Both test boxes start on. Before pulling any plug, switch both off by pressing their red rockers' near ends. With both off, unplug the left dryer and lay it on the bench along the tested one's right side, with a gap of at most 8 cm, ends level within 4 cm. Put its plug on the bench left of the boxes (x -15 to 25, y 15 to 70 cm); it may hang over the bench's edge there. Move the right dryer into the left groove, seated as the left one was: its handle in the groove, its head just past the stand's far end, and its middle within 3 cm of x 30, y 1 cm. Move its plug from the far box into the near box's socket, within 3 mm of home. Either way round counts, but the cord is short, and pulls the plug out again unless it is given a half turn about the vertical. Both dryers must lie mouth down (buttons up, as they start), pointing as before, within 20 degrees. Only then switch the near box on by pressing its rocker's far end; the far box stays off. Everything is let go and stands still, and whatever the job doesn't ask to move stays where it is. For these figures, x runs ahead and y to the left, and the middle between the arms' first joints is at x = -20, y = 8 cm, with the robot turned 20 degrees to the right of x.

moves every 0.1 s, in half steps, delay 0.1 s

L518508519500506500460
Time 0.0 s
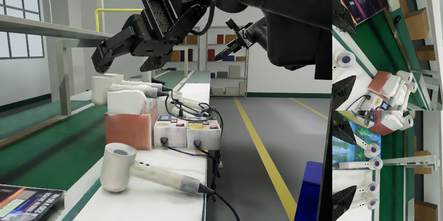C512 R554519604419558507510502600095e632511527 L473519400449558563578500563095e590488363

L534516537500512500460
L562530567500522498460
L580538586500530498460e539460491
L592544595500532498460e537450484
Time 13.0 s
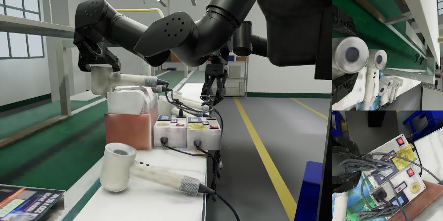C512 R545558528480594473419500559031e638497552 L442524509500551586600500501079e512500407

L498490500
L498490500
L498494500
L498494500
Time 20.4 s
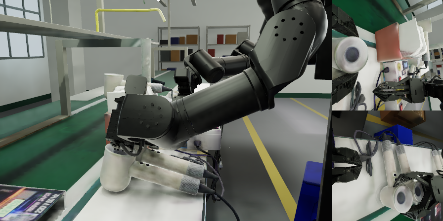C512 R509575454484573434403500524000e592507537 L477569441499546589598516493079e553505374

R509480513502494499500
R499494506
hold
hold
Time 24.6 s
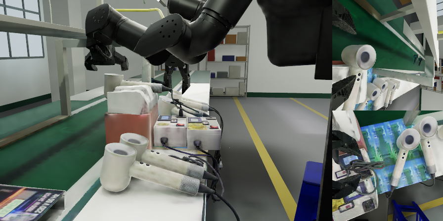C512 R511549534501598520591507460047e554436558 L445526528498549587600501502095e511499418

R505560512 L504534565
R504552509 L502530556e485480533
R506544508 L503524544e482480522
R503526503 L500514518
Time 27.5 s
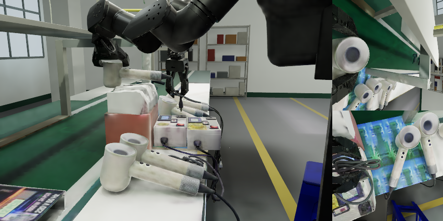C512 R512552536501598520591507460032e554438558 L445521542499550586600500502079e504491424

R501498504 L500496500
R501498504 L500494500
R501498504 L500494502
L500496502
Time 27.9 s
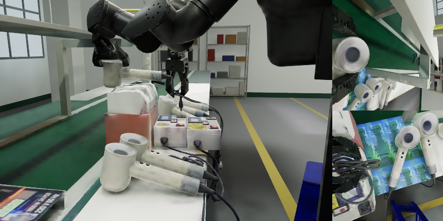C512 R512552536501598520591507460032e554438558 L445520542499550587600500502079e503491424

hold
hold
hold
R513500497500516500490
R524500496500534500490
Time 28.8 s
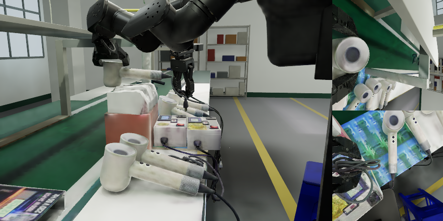C512 R520552534507598519572508431032e557447561 L445520541499550587600500501079e503490422

R573492496508620500490e551480554 L491504436
R578490503511628499490e573488570 L491504428
R583492506510630494490e590502576 L490504425
R583496504506620491490e601514573 L491504428500498498490
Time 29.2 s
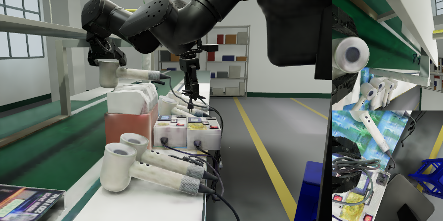C512 R530552529514598511516508402032e565446568 L444520529499550587600501501079e504492413

R570500493501598494490 L491504428
R557502479499584498490 L491504428
R546500474499582498490 L492514432
R542500473499584498490 L494522441502500499490
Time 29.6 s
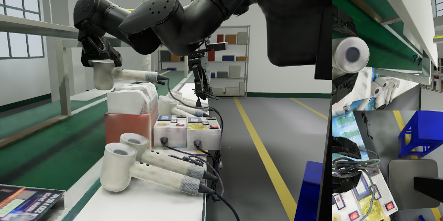C512 R541552527521598499446510417032e583449579 L442520515498549587600500502079e505493403

R533500475499582498490e570540517 L497538462
R528500472498582500490e564546510 L499550481
R524504471496584499490 L502550492
R520502470496582499490 L505546497
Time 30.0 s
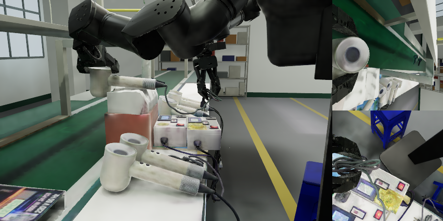C512 R546552522516598487407510466032e595456582 L440526509498548588600500502079e508494398

R513500472498580500490 L506540500
R509500471498578500490 L504534499
R507506473496560499490 L504522501
R507510473496544499490e517576471 L504512501
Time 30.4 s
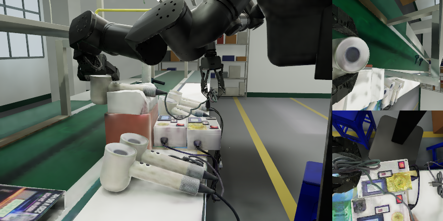C512 R547552519505598481403510524032e599465581 L440532508498548588600500502079e509495399

R507518481496524499490e514554477 L506506501
R507524481496508499490 L504506501
R503516495 L504506501
R499504496 L502504500
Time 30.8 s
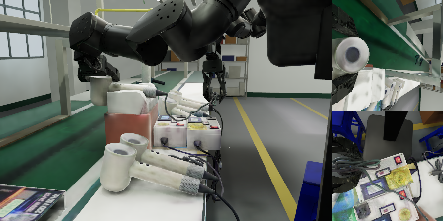C512 R549555516503598479408511538032e602474577 L441533508499548587600500502079e509495399

hold
hold
hold
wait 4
R500506498 L502500500500500500516
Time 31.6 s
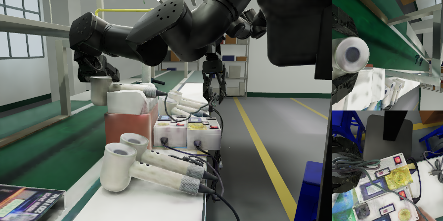C512 R548555516502598479408511539032e601475577 L441533508499548587600500502079e509496399

R501510496 L502500500500500500516
R503516497 L500502498500500500514
R505518497 L499502498498500500508
R504518499 L499484479
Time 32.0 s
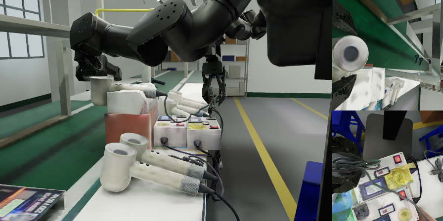C512 R548557515502598479408510539032e602475576 L441533509499548588600499501093e509496398

R504518501 L499462461
R500520506 L522460427
R500522506 L548472405
R500516506 L576502395
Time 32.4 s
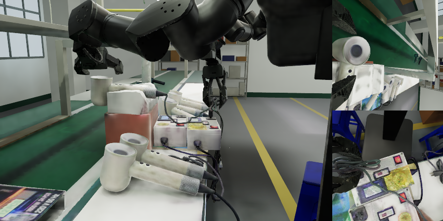C512 R548561515502598478408511538032e602476576 L445526499499548588600499501095e512494389

R500506506 L592520397
R500504506 L596530402
R500504506 L592530405e600488414
R500504508 L569524429e583490440
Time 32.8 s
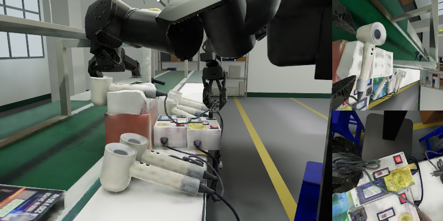C512 R548561515502598478408511538032e602477576 L462528480499548588600500501095e527493369

R500504508 L550518449
R500504506 L525508475
R500504506 L507504489
R500504506
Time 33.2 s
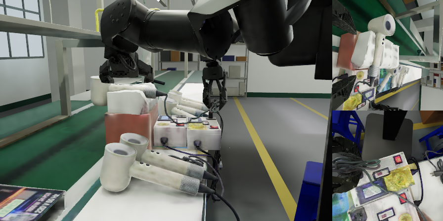C512 R548562515502598478408511538032e602477576 L471531471499549587600499502095e538491361

R500504508
R500504508
R500504506
R500504506
R500504506
R500504508
R500506506
R501508504
R503508505
R502508507
R502506507
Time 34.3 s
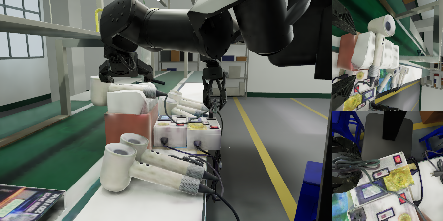C512 R548562514502597478408511538032e602477576 L470531471499549587600499502095e538491361

R502506507
R502506507
R502506507
R502506507
R502506509
R500500500500500500490
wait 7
R500502502500500500517 L525508500500500502460
R500502502500500500517 L550514498498502501460
R501502502500500500514 L592528496494504499460
R504500499500500500506 L615534494492506498460
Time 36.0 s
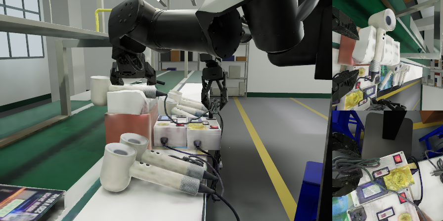C512 R548562515502598478408510538044e602477576 L478532471499550587600501500066e543490358

R503478505 L633540494492508498460
R502458509 L634540492492508498460
R497444514 L636544499493506496465
R496440516 L634548507494506499479
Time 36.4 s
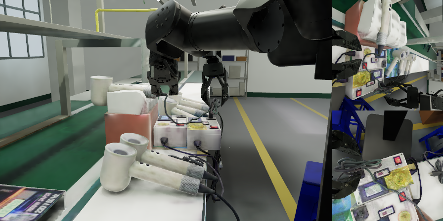C512 R549557516502598478408511538047e604474577 L502539470503555584600501495015e555486353

R513436540495510511500 L634556525497506497493
R530436563493520521500 L629562536497504495500e549510510
R546458565494522517500 L616562547e542526523
R543476552495518513500 L605560557
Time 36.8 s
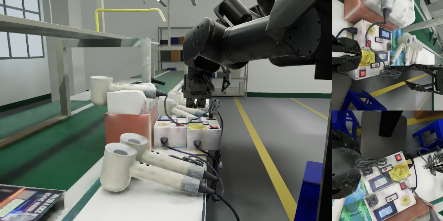C512 R551544524490596474411503545047e618466581 L527551475505558582600502492000e565485352

R530492530499510506500 L575548546
R519502515 L553530534
R507502498 L520514517
L508504508
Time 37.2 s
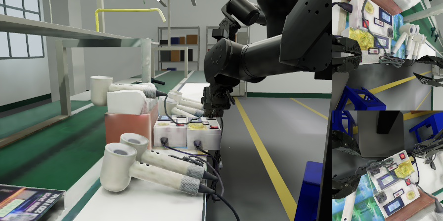C512 R555542529484595474414500550047e631459582 L540560482507557582600500492000e570490356

hold
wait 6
L499514512
L501528523
L502534525
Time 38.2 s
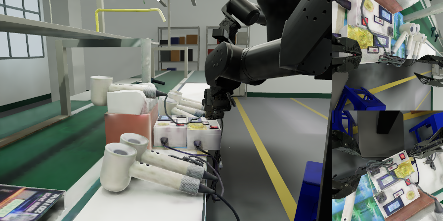C512 R555542529484595474413500550047e631459582 L541562484506557582600500492000e570492358

L501536523
L499528514
L499520506
L500512500
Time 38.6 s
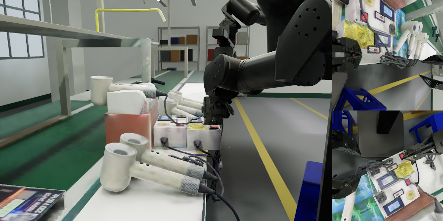C512 R555542529484595474413500550047e631459582 L541568488507557582600500492000e570496362

L500508498
L502490492
L502472490
L500446473
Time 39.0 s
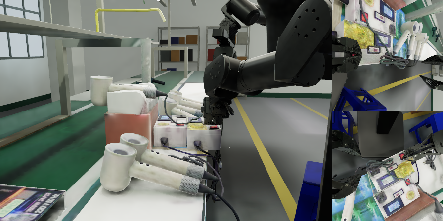C512 R555542529484595474413500550047e631459582 L541567488506557582600500492000e570495362

L499430456
L497428448
L498428448
L500448459
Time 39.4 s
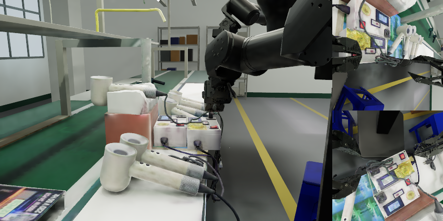C512 R555542529484595474413500550047e631459582 L540552481506556582600500492000e570487354

L501466469e517464480
L502484482e515482491
L500494494
hold
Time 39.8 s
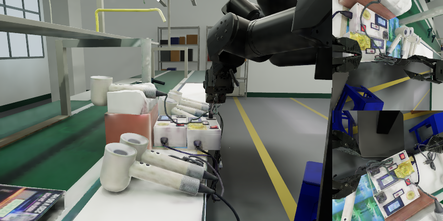C512 R555542529484595474413500550047e631459582 L540546476506557582600500492000e572480350

hold
hold
hold
hold
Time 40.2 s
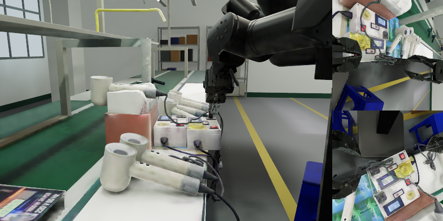C512 R555542529484595474413500550047e631459582 L540546476506557582600500492000e572480350

hold
hold
hold
hold
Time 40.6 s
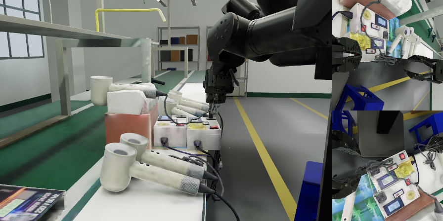C512 R555542529484595474413500550047e631459582 L540546476506557582600500492000e572480350

hold
hold
hold
hold
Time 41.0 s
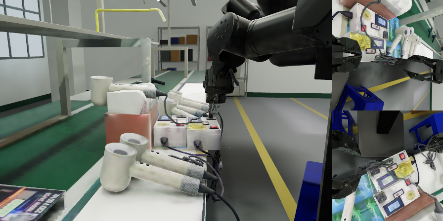C512 R555542529484595474413500550047e631459582 L540546476506557582600500492000e572480350

done
